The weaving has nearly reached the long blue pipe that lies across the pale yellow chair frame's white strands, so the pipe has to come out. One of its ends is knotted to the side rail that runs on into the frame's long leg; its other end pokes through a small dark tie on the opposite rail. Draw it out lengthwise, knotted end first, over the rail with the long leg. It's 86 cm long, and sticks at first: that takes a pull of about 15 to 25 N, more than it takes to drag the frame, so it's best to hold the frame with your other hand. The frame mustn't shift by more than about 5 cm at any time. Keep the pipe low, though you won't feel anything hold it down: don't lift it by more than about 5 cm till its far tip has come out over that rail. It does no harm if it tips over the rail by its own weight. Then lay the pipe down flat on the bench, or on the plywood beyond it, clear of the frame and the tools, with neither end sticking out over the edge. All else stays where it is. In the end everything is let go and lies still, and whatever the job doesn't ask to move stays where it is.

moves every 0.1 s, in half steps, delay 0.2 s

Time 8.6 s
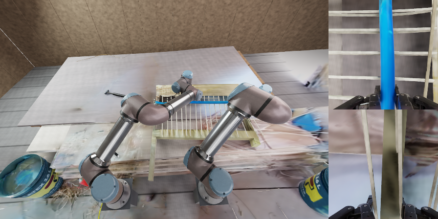C551 R670740446500597525400500502045 L538734460500600499502501600025

L492498501
L492496501
L492496503
L492496503
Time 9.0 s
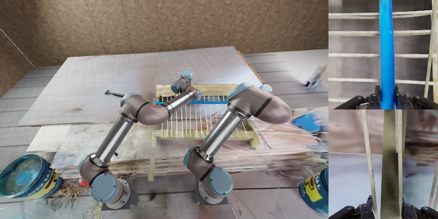C551 R670740446500597525400500502045 L537734460499600499502501600025

L492496501
L492496501
L492498501
L492498501
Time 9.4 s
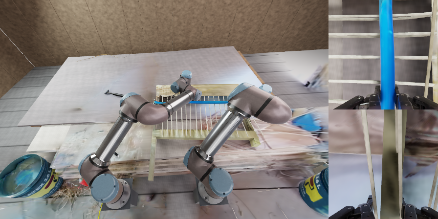C551 R670740446500597525400500502045 L536733460499600499502501600025

L492498503
L492498503
L494496503
L494498501
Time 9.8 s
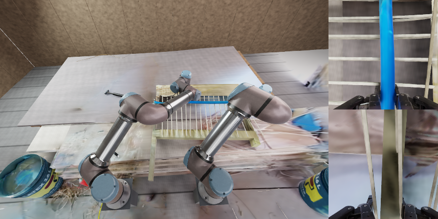C551 R670740446500597525400500502045 L535733460499600499502501600025

L496498502
hold
hold
hold
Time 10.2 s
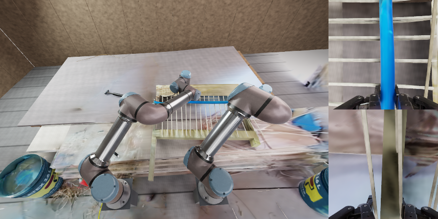C551 R670740446500597525400500502045 L535733460499600499502501600025

L492498501
L484498503
L468496501
L456496502
L434496502
L418494500
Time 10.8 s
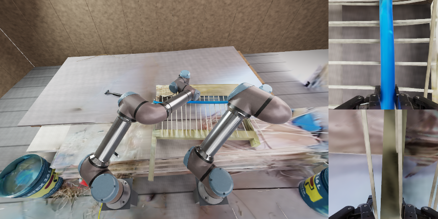C551 R670740446500597525400500502045 L533733460500600499502501600025

L393494502
L373492502
L349490502
L329490502
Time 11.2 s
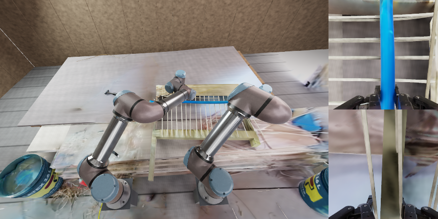C551 R670740446500597525400500502045 L523732460500600499502501600025

L309488500
L293488501
L283490502
L275490501
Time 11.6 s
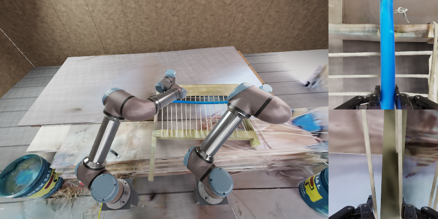C551 R670740446500597525400500502045 L506731461500600499502501600025

L273494501
L271496501
L271498501
L271500501
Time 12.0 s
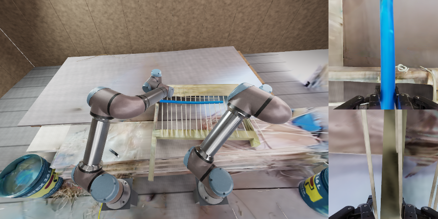C551 R670740446500597525400500502045 L477730461500600499502501600025

L271500501
L271500501
L269500501
L269500501
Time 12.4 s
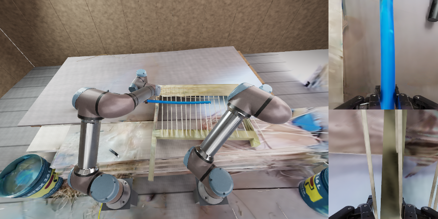C551 R670740446500597525400500502045 L452730461500600499502501600025

L269500501
L269500501
L271500501
L271500503
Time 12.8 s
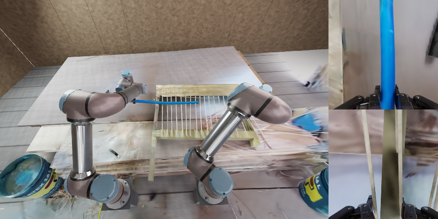C551 R670740446500597525400500502045 L421729462500600499502501600025

L271504503
L269504503
L269504503
L269504501
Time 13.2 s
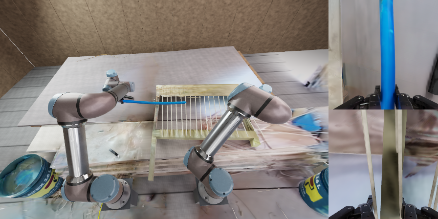C551 R670740446500597525400500502045 L393729462500600500502500600025

L269504501
L269504501
R498500500502500500521 L269504501
R498500500502500500520 L269504501
